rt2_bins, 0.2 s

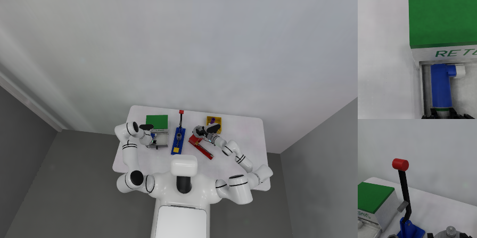R 446 -102 198, 67 42 -62, 45 -89 -12, 44. L 392 265 28, 26 6 -96, 7 -100 -4, 21. Camera -170 18 1379, 51 3 -86, 6 -100 0

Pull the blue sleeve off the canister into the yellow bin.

0 124 143 131 147 146 133 72 127 127 129 128 128 127 219
